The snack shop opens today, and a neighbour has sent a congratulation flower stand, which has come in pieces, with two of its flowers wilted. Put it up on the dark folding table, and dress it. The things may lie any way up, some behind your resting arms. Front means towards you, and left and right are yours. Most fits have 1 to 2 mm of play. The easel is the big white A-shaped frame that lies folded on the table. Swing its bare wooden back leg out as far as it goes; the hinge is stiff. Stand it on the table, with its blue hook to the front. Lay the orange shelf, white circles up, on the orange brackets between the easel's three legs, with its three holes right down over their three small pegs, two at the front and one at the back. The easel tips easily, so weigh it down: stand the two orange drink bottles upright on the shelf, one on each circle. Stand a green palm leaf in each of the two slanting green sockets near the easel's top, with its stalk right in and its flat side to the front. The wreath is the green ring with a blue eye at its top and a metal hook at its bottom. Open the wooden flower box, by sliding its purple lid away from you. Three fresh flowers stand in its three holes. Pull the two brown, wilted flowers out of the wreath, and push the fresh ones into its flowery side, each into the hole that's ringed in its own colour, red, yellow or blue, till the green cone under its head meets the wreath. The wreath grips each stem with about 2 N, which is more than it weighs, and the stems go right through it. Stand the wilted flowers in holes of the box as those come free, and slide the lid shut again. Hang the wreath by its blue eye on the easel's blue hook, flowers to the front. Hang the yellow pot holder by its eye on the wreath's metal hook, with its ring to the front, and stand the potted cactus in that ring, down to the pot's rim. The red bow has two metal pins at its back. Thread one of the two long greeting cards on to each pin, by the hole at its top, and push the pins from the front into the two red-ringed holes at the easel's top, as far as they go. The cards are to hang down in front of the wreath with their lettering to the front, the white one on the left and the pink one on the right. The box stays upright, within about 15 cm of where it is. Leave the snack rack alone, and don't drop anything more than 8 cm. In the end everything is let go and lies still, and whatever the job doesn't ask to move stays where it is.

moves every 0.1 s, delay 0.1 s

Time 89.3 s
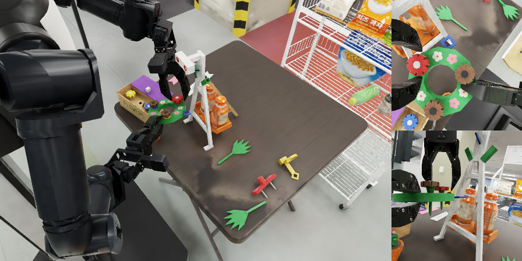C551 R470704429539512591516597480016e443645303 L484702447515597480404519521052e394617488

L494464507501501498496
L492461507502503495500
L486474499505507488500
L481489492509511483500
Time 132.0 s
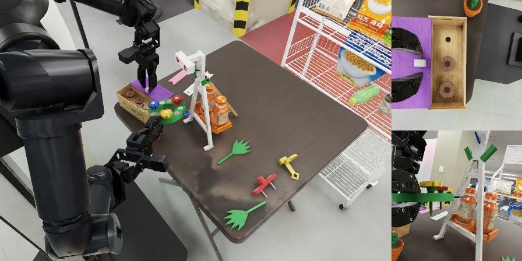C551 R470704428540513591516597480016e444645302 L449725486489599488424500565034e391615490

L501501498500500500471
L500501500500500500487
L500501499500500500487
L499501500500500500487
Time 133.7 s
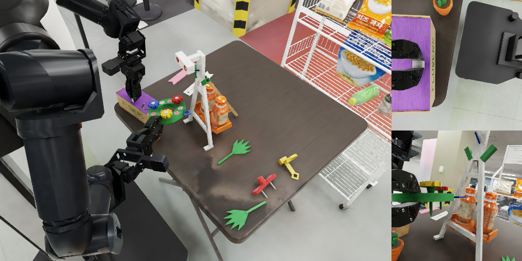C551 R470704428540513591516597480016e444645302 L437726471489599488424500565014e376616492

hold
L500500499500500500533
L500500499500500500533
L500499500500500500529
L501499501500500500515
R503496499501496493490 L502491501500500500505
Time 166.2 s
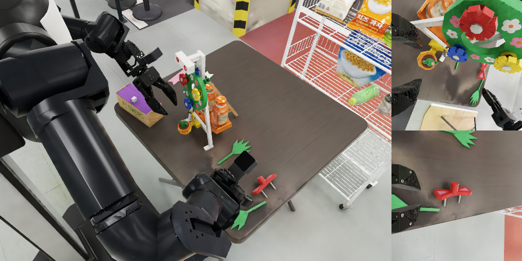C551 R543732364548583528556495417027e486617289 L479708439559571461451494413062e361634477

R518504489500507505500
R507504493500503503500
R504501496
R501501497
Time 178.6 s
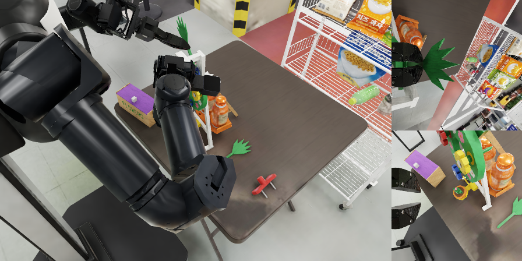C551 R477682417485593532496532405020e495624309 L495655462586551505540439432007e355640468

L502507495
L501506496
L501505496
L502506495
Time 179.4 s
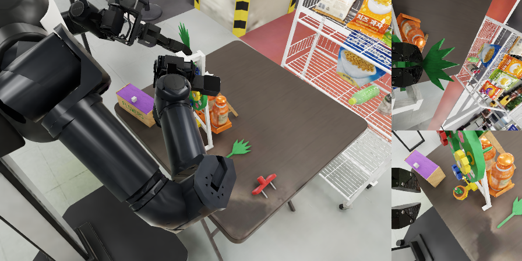C551 R477682417485593532496532405020e495624309 L497659459586551505540439432007e356641466

L500503498
L500501498
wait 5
L499501499500500500514
L499501499500500500512
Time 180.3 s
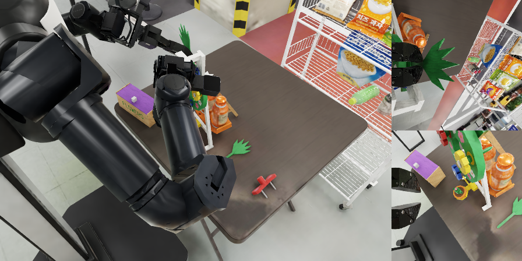C551 R477682417485593532496532405020e496624309 L497660459586551505540438432008e356642466

L499500500500500500510
Re506493500 L500498501500500500505
R511511499499496497507e509490502 L492493501
R523521498498491494507 L484488501
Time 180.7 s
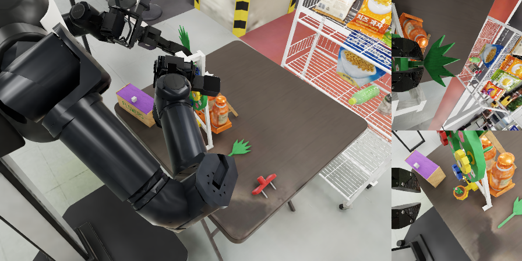C551 R477683417485593532498532405020e497623309 L496660458586551504540438432018e355642466

R538535495496488491505 L475485501
R546543495495486489500 L472483500
R550547495493485489500 L472483500
R549547496493484489500 L474484501
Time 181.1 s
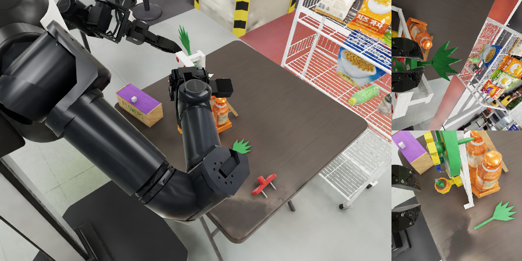C551 R492697415492596525520526406026e500620313 L487654457586551504540438432018e347638467

R550547495494484489500 L480489501
R549547494494484489500 L486491501
R548546494494485489500 L493495501
R546544494494485490500 L498498502e497501497
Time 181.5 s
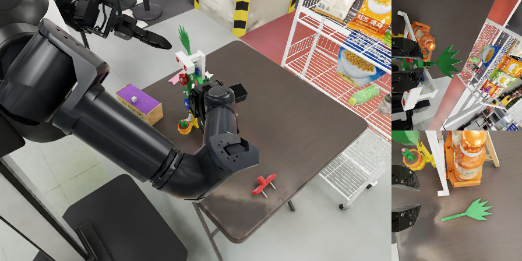C551 R511715414503598517546514412026e503621324 L480650457586551504540438432018e340634469

R539537494495487492500 L500500502
R533530495495490493500 L500499502
R523522496496493494500e497505519 L500499503
R516516497498495496500e497505513 L500499503
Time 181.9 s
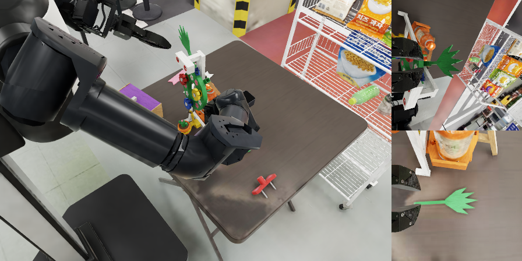C551 R526729413512599512562502421026e504622335 L480650457586551504540438432018e340634468

R507509498 L500499502
R502504498 L500499502
L500500502
L500500502
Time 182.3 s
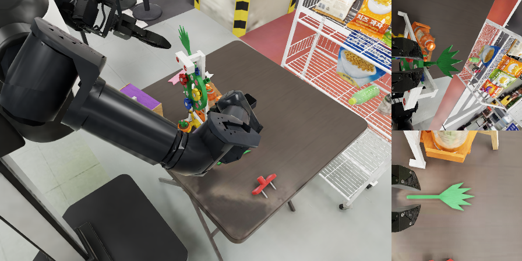C551 R529732412514598512564500423026e504623337 L480650457586551504540438432018e340634468

L500499502
L500499502
L500499502
L500499502
L500499502
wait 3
R501508501
R502517502
R503521501
R504519500
R504514499
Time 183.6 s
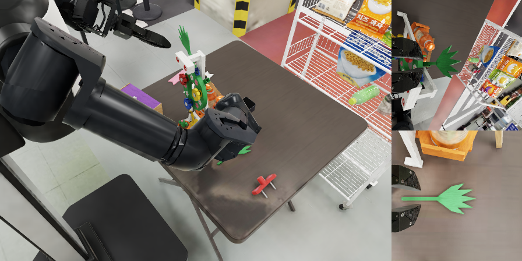C551 R529739413513598512565501424026e502625342 L480650457586551505540438432018e340634468

R503511500
R503509500
R502509501
R503508500
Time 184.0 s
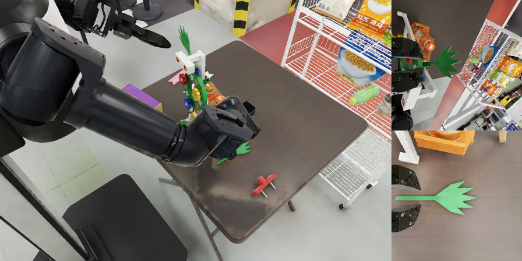C551 R530743413513598512564500424026e501626345 L480650457586551505540438432018e340634468

R503508500
R503505500499500500475
R501502500499500500475
R500501501500500500482
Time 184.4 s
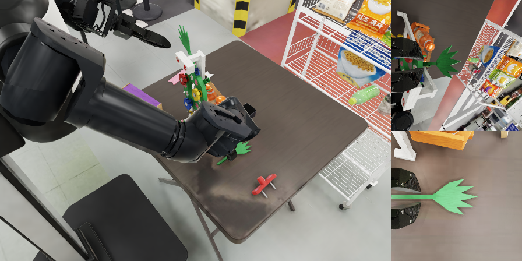C551 R531746413514598511564500424013e500627348 L480650457586551505540438432018e340634468

R499501499500500500494
R499501499500500500494
R499501499500500500494
R499501499
R499501499
R499501499
R499501499
R499488499
R499474499
R500458504508504495494
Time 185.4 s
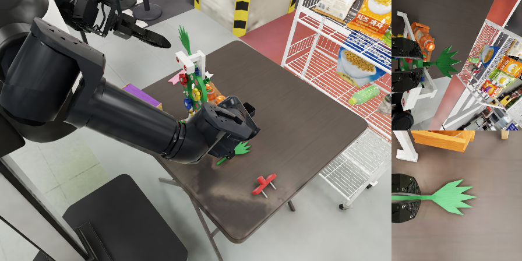C551 R530743413514599510564499423007e501626344 L480650457586551505540438432018e340634468

R498450508515507490494
R489449506519507488494
R484448510522507486494
R485447509522509486494e480501446
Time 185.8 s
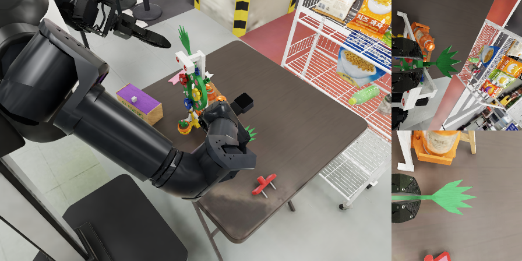C551 R532724414531591528556506417007e501624322 L480650457586551505540438432018e340634468

R485447507522509486494e477503457
R487447507523509486494
R487449505522510486494
R486451505521510487494
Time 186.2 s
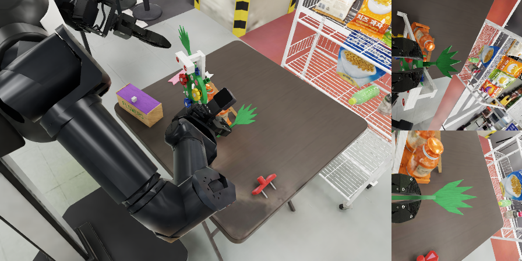C551 R529701417556568547548521415007e492625306 L480650457586551505540438432018e340634468

R485452506521510487494
R486453507522510486494
R486455508522510486494
R487458506520510487494e463532512
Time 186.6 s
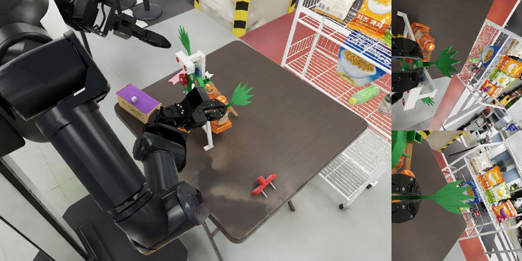C551 R524679420575536555542538418007e482633304 L480650457586551505540438432018e340634468

R488458507520510486494e460532518
R491459505520511486494
R492460506520511487494
R493468507517509489494
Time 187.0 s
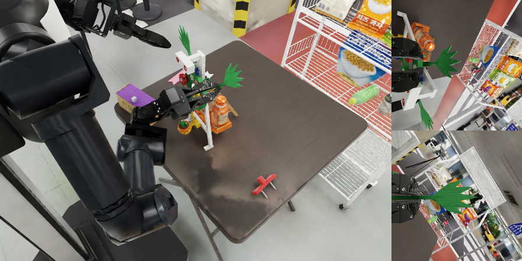C551 R518660424587502550541553426007e468645312 L480650457586551505540438432018e340634468

R493476508514508490494
R496495508507505495494
R497510509
R500509504
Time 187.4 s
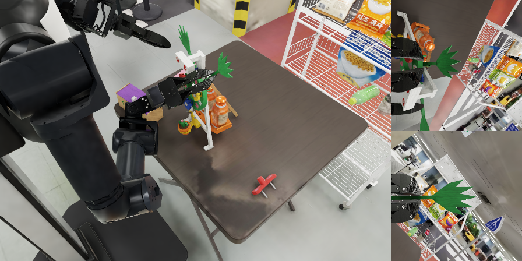C551 R515653427590486541541561432007e459651323 L480650457586551505540438432018e340634468

R500502502
R502499500
R502499500
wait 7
R499501501
R498502501500501501494
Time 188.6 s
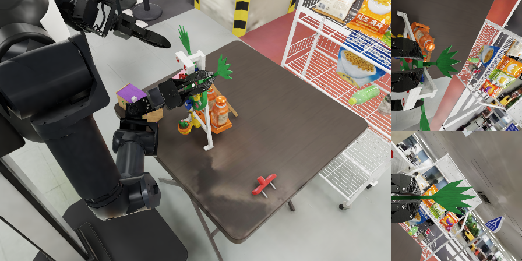C551 R515654428590486541541560432007e458651325 L480650457586551505540438432018e340634468

R497503502
R497504502
R498504502
R498504503
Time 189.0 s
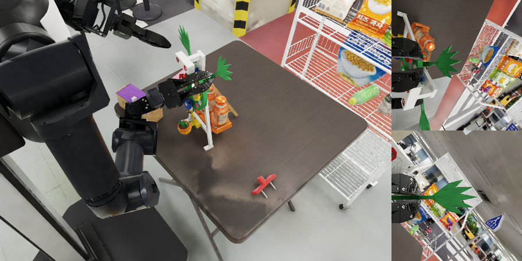C551 R514655428591486540540561431007e457652326 L480650457586551505540438432018e340634468

R497503503
R497503503
R497503503
R498503503e504500505
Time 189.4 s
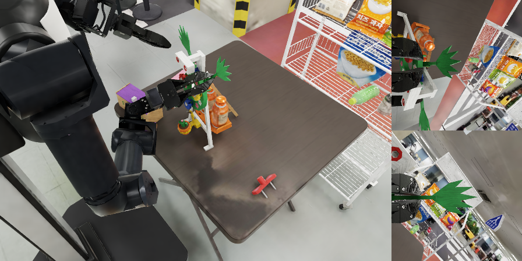C551 R514657429591486540540561431007e457652327 L480650457586551505540438432018e340634468

R498503503e505500505
R498503503
R498505502
R498504503
